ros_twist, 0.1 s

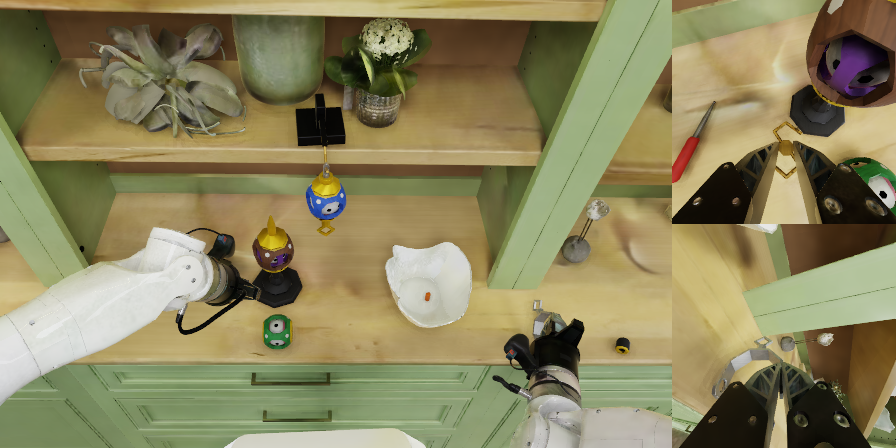R 466 -431 84, 88 -37 -29, 19 -28 94, 3. L 554 160 64, 46 -15 -87, -32 -95 -1, 17. Camera 2 2 909, 65 -4 -76, -3 -100 2

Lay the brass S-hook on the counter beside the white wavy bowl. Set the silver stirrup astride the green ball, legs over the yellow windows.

right_twist: {linear: {x: -0.016, y: 0.013, z: -0.024}, angular: {x: 0.60, y: -0.26, z: -0.31}}
right_gripper: {position: 0.000}
left_twist: {linear: {x: -0.077, y: -0.085, z: 0.051}, angular: {x: 0.07, y: -0.01, z: -0.21}}
left_gripper: {position: 0.001}
